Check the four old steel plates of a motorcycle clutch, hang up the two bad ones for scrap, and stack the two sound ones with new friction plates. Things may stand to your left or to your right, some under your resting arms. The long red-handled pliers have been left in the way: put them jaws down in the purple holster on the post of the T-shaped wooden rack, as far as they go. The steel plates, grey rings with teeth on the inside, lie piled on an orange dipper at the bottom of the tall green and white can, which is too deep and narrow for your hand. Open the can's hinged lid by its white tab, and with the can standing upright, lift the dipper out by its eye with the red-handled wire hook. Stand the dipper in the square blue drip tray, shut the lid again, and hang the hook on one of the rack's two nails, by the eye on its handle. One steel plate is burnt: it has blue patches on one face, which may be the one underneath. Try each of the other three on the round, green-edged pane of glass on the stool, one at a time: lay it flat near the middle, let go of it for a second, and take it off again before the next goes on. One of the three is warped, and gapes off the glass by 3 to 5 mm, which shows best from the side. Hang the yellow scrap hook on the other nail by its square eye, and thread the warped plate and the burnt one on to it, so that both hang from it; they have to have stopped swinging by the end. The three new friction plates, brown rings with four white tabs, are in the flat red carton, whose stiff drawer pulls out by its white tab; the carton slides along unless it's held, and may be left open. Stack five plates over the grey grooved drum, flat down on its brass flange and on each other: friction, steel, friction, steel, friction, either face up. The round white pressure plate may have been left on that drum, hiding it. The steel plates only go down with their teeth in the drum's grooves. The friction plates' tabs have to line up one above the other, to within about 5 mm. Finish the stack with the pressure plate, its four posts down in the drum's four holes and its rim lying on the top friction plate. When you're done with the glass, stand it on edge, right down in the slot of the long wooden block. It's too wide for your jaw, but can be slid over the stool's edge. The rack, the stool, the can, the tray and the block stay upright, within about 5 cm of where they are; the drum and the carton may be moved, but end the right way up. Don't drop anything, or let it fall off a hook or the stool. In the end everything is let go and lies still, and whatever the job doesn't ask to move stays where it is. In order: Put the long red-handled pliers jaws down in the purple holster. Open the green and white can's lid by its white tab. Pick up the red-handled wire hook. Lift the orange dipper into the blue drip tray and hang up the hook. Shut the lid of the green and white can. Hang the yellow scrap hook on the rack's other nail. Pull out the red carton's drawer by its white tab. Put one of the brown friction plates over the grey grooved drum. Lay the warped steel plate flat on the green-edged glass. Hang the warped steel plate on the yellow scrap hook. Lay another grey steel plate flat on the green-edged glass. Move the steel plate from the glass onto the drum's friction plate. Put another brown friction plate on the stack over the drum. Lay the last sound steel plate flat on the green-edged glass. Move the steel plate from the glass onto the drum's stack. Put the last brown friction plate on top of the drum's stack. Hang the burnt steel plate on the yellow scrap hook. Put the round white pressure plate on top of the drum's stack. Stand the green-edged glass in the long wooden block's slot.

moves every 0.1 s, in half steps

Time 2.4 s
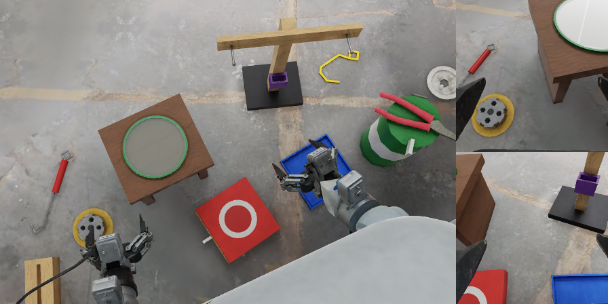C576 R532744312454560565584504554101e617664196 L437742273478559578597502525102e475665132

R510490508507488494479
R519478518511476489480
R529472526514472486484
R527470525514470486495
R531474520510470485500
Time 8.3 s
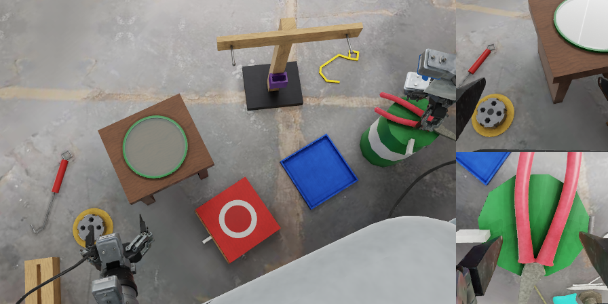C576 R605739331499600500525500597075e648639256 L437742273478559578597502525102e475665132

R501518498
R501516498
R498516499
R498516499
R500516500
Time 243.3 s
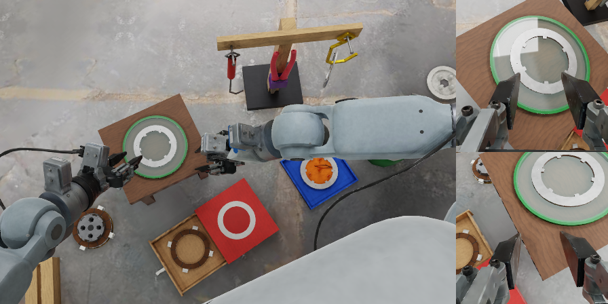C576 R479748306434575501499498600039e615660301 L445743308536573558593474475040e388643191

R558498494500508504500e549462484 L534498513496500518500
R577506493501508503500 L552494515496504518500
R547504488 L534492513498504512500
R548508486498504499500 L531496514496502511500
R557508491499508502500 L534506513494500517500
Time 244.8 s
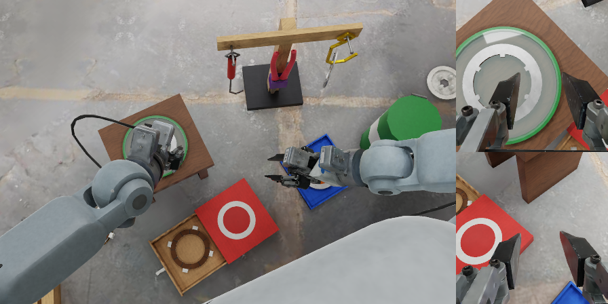C576 R521757304434574515520498598039e637640289 L466745315514587548596499473040e393653218

R550528493497508497500e513496482 L493500502e493476519
R558532494499510497500e514494480 L495500502e491470524
R571540493497512497500 L492500504
R549528495499508497500 L497500503
R552530494499508497500
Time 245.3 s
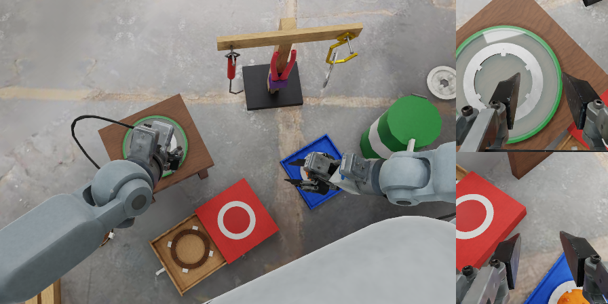C576 R533764303437575519528499596039e640638285 L465745315514587548596500473040e392649221

R559532492497508497500 L497500503e495476519
R572540491496510494500 L495500502e493472523
R552530494499508497500 L492500504
R544526491499506497500 L495500502
R540522491499506497500
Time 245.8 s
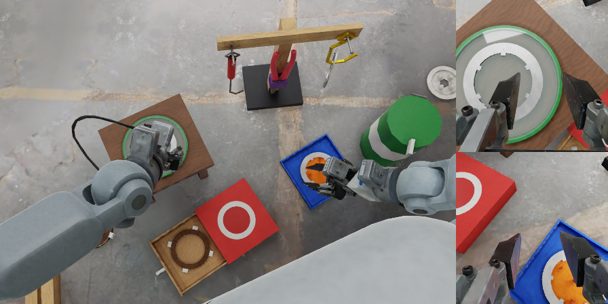C576 R546771302439576523535499594039e641637284 L465745315514587548596500473040e391646224

R537522493499506497500 L497500503e498482516
R532518495498504499500 Le497478520
R526514495498504499500 L495500502
R521512495 L496502500
R517512494499502497500
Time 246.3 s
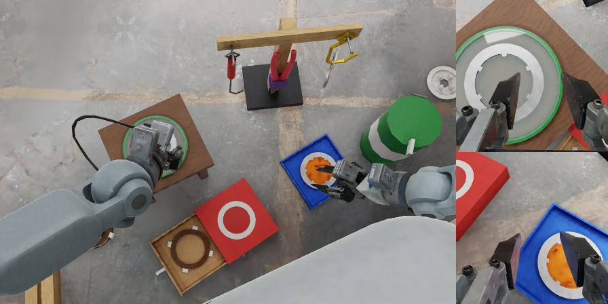C576 R552774302440576525538500592039e641637283 L465745315513587548596500474040e390643226

R518512496
R517510494498504499500 Le499484515
R517510494 Le498480516
R511508493
R506506496
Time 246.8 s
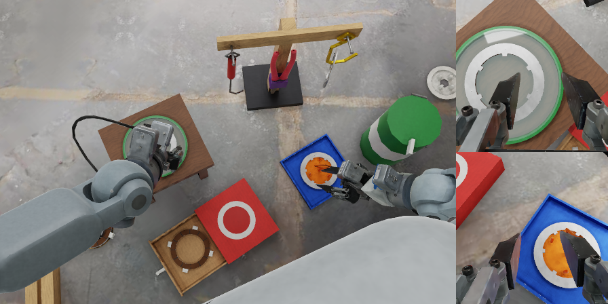C576 R555776302441577526540500592039e641637283 L465745315513587548596500474040e390641228

R502502494
R500502494
R500502494
R500502494
R500502494
R500502496
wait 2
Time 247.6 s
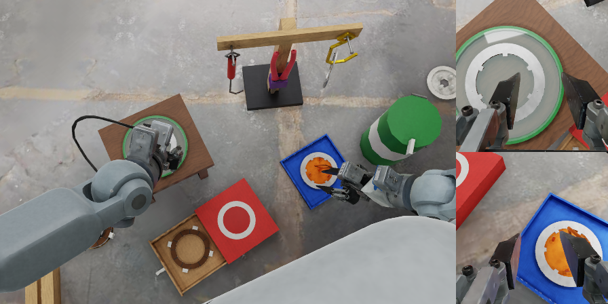C576 R555776301441577526540500592039e641637283 L465745315513587548596500474040e390641228

hold
hold
L500518500500500500487
L501532498500500500487
L498538493497500501490
L498526493
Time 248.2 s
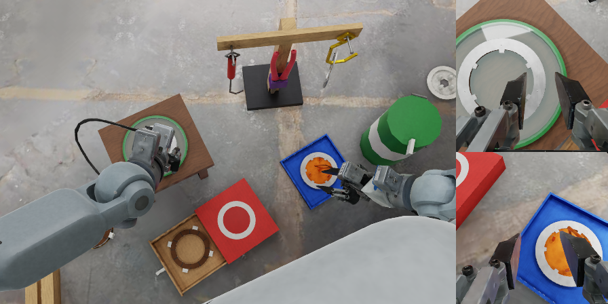C576 R556776301441577526540500592039e641637283 L465750315513587548596500474027e391643229

L499520497
L499520497
L500520496
L500518496
L501518496
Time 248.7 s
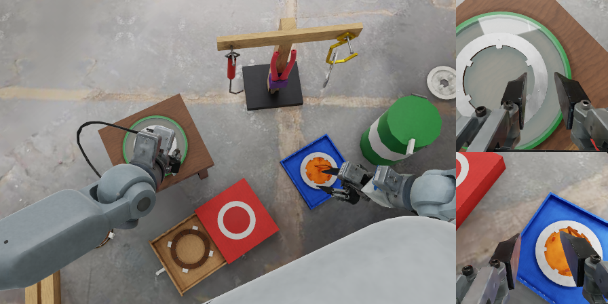C576 R556776301441577526540500592039e641637283 L465754315513587548596500474027e392644230

L501518498
L501516498
L499510497
L500506496
hold
